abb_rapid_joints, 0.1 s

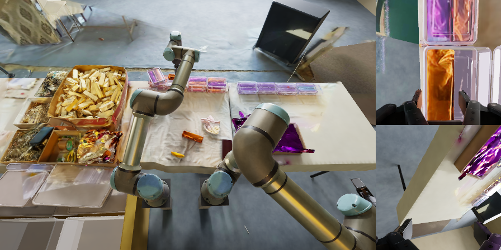R joints -42 -90 105 -101 -39 -65, -56 -745 313, 62 -48 -62, 78 50 39, 87. L joints 73 -29 25 -87 -90 -103, 866 42 133, 1 0 -100, -100 6 -1, 58. Camera -161 1 1050, 51 -3 -86, -3 -100 1
T_ROB_R: MoveAbsJ [-41.8,-90.2,105.1,-101.1,-38.5,-65.5], vmax, fine, tool0;
T_ROB_R: g_MoveTo 87.1;
T_ROB_L: MoveAbsJ [72.8,-29.1,25.0,-86.8,-89.8,-103.4], vmax, fine, tool0;
T_ROB_L: g_MoveTo 57.7;

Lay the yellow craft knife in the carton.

T_ROB_L: MoveAbsJ [72.9,-28.7,22.6,-84.6,-89.8,-103.4], vmax, fine, tool0;
T_ROB_L: g_MoveTo 58.0;
